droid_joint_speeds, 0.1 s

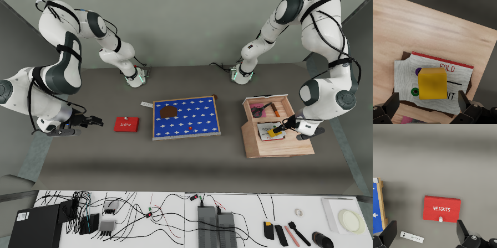R joints 13 12 -13 -82 4 92 -3, 612 -498 419, -4 3 -100, 6 -100 -3, 89. L joints 30 10 -27 -105 5 114 -19, 605 581 296, 0 0 -100, 35 -93 0, 88. Camera 833 38 1054, -33 -4 -94, 0 100 -4

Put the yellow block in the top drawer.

[0.00, 0.00, 0.00, 0.00, 0.00, 0.00, 0.00, 0.00, 0.00, -0.01, 0.00, -0.01, 0.00, 0.00, 0.00, 0.01]
